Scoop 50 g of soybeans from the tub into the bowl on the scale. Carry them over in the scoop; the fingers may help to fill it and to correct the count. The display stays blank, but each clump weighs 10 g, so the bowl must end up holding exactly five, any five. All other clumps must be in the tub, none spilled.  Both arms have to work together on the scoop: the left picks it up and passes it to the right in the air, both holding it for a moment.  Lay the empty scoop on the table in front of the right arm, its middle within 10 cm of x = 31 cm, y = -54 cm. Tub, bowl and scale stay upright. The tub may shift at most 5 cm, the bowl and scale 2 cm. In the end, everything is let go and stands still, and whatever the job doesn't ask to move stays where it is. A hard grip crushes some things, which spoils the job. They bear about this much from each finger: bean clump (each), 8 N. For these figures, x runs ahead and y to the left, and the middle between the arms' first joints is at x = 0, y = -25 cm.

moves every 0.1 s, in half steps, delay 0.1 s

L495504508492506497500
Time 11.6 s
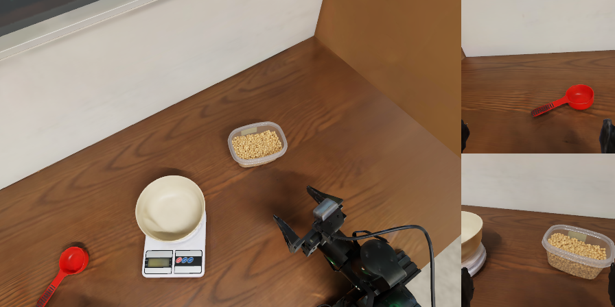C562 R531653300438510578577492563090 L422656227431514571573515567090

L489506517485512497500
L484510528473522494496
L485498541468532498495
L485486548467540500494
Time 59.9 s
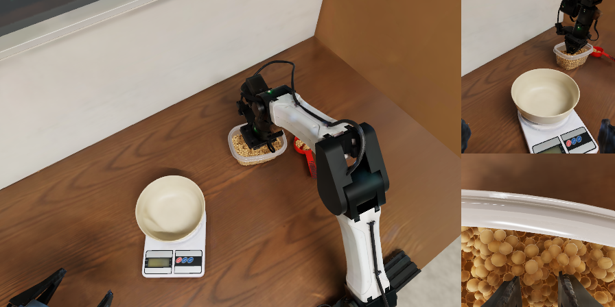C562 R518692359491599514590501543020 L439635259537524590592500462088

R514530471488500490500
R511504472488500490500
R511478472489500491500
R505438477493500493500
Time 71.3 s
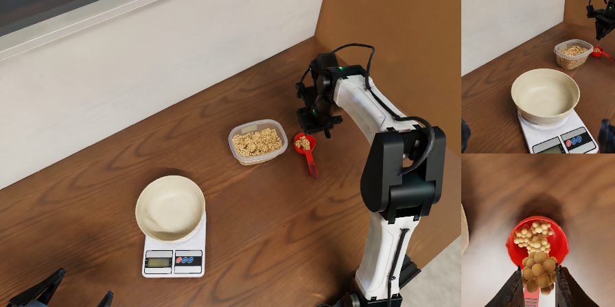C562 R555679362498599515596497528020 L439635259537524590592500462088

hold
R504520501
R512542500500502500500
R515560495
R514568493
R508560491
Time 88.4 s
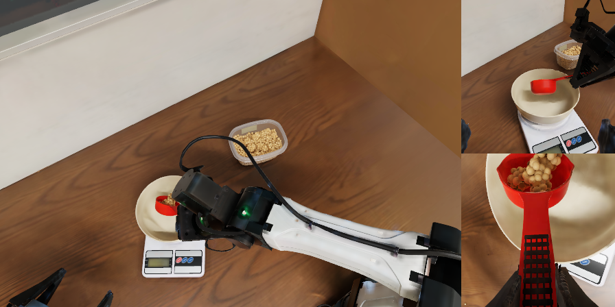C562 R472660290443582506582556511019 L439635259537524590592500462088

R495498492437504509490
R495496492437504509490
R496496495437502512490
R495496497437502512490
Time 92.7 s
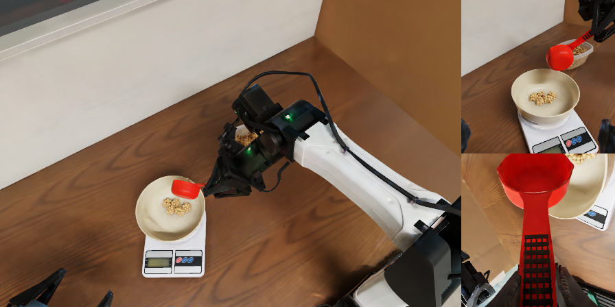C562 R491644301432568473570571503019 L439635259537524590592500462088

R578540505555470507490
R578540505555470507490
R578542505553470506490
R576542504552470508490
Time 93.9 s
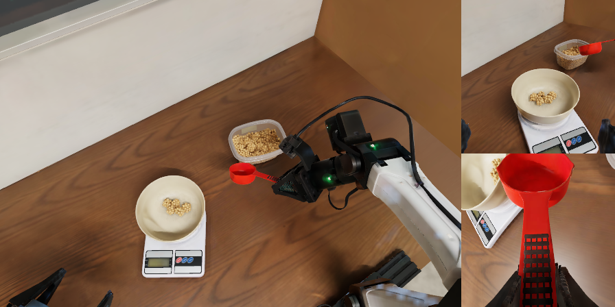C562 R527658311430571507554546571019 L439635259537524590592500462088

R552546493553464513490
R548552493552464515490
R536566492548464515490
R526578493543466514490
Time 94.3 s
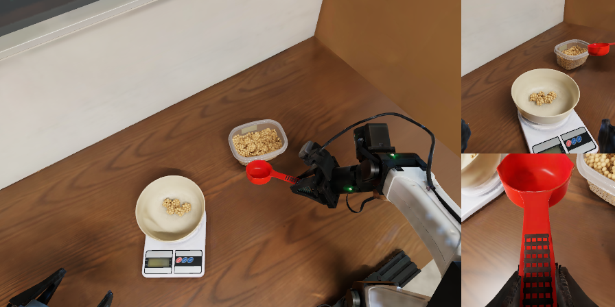C562 R538665314427567518543524587019 L439635259537524590592500462088

R514568485532470514490
R505570482525476514490
R501574484525478514490
R500580478515482514490
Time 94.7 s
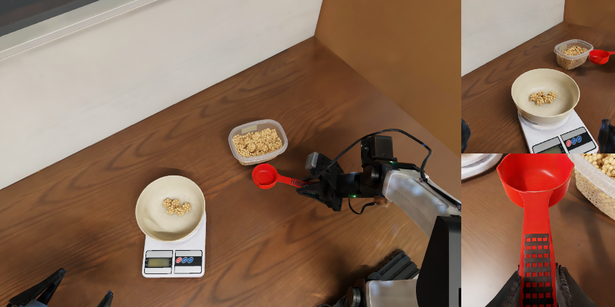C562 R543678318424561522531504595019 L439635259537524590592500462088

R495584471506488513490
R489584469501492513490
R488564464494494513490
R487552461490496512490
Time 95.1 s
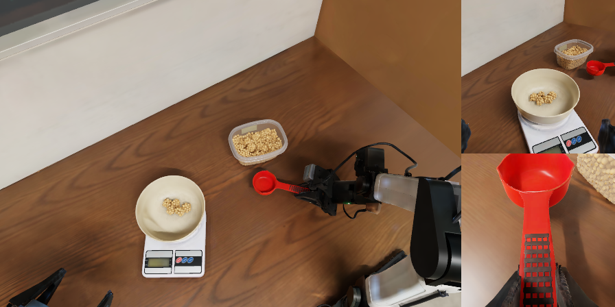C562 R543692319423559522527499596019 L439635259537524590592500462088

R489540466492496512490
R489536466492496512490
R488530464492498512490
R489518466492498512490
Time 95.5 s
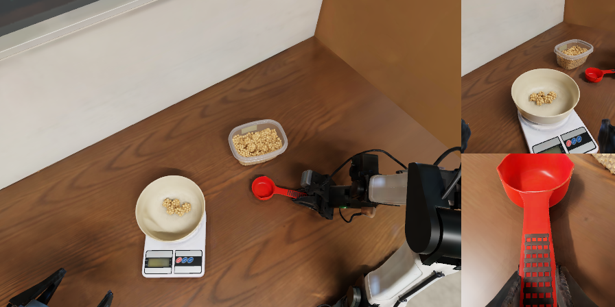C562 R543697319422559522526498596019 L439635259537524590592500462088

R488512464491498511490
R490510465489498510525
R491510466490498508525
R491510466490498508520
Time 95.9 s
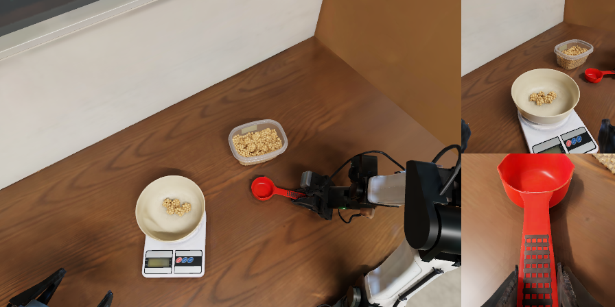C562 R543697319422558523526498596042 L439635259537524590592500462088

R491510466490498508500
R491510466490498508500
R491510466490498508500
R493508471493498507500
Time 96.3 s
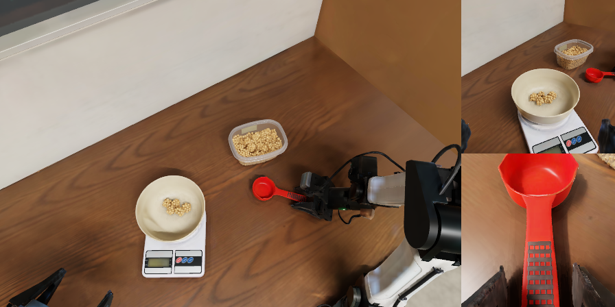C562 R543698317421558521526500597043 L439635259537524590592500462088

R493504481496500507500
R495480490
R497460491
R503424499
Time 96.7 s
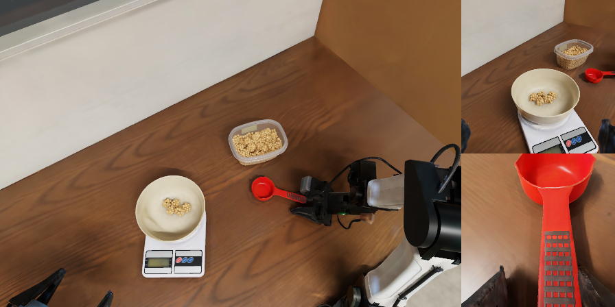C562 R542697313420557518526506596043 L439635259537524590592500462088

R510398511509500501500
R527384520516500501500
R540380523520498499500
R539400521523496498500
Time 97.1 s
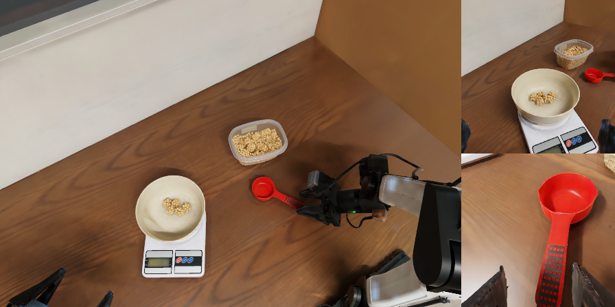C562 R545682310419557515528514595043 L439635259537524590592500462088

R533420522527494496500
R521450519524496496500
R511468517521496497500
R505476515516496498500
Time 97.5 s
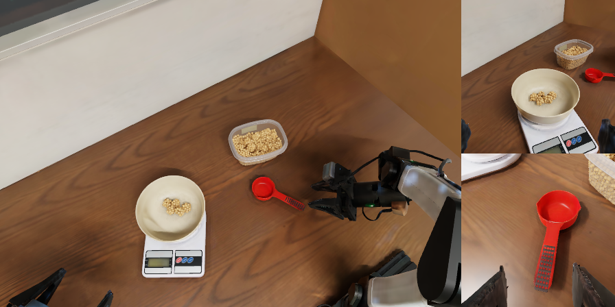C562 R549675311419556517526508596043 L439635259537524590592500462088

R503478514513498499500
R503478517511500498500
R503480517511500498500
R503480517511500498500
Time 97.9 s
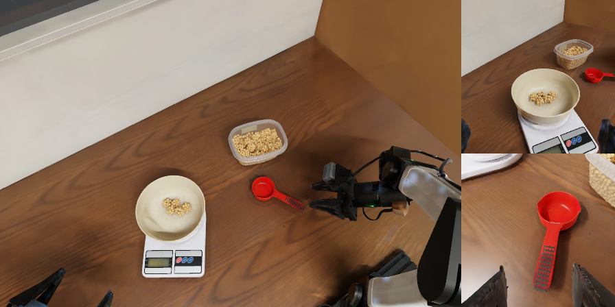C562 R549674311419556517525507597043 L439635259537524590592500462088

R503480517510500499500
R503480517510500499500
R503480517511500498500
R503480517510500499500
R503480517510500499500
R503480517510500499500
R503480517510500499500
R503480514510500499500
R502484511508500498500
R501488506
R501492506
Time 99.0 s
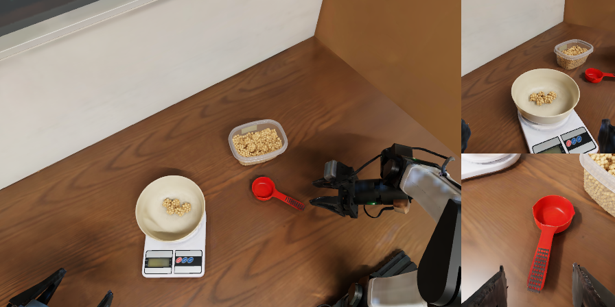C562 R549673312419556519525504597043 L439635259537524590592500462088

R501492506
R501492506
R499492504
R499492504
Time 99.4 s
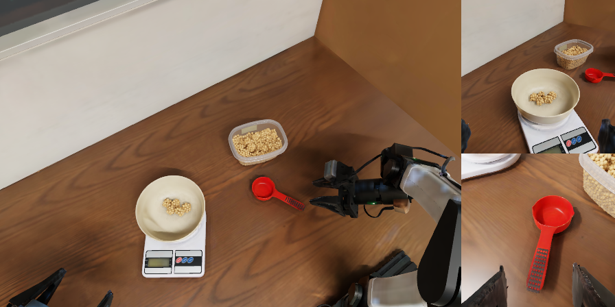C562 R549673313419556519525504597043 L439635259537524590592500462088

R501492503
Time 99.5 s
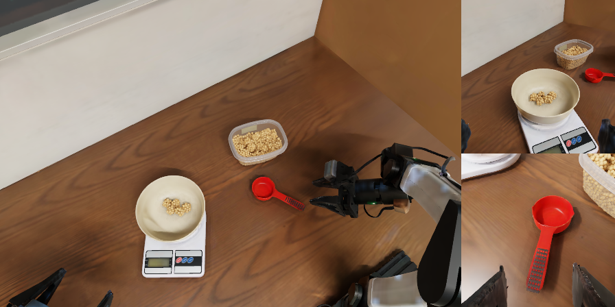C562 R549673313419556519525504597043 L439635259537524590592500462088

done
